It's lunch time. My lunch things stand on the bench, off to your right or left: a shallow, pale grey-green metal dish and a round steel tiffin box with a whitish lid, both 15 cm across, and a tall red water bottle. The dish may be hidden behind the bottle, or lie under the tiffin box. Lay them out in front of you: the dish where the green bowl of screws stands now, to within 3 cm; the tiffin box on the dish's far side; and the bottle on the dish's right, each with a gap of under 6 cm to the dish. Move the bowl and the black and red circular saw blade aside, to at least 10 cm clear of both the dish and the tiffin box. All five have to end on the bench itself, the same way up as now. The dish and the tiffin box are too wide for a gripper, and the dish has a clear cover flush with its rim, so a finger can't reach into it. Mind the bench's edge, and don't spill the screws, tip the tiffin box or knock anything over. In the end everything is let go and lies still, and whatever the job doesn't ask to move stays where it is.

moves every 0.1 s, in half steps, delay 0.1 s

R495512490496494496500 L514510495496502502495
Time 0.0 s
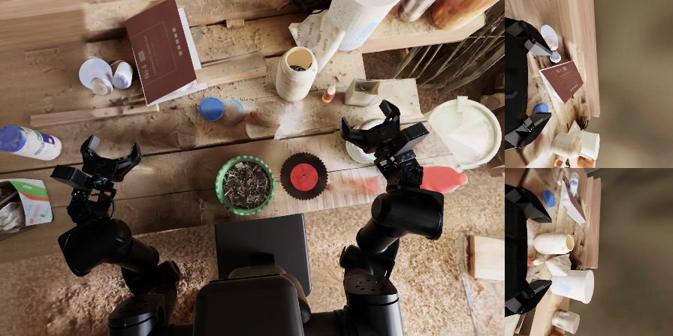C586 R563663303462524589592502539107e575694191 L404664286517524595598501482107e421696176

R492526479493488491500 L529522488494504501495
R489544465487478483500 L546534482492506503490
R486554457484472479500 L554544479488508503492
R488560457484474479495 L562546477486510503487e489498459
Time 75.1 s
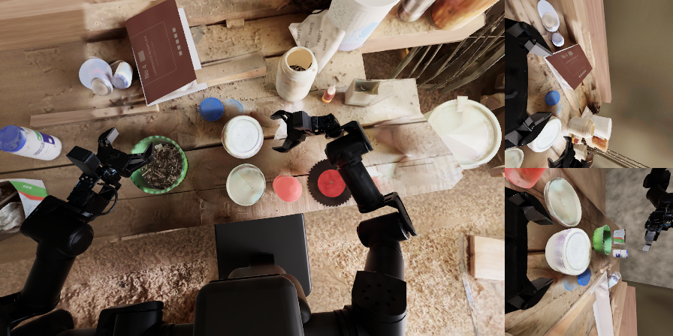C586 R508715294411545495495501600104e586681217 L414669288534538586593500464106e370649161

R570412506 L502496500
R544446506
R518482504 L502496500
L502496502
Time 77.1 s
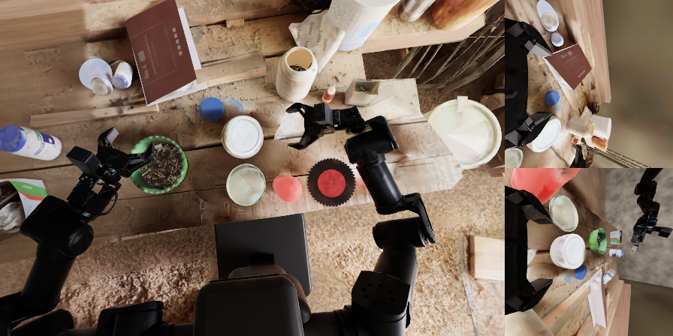C586 R516704295411545496495500600104e593677216 L415669288534538586593500464106e370649161

done
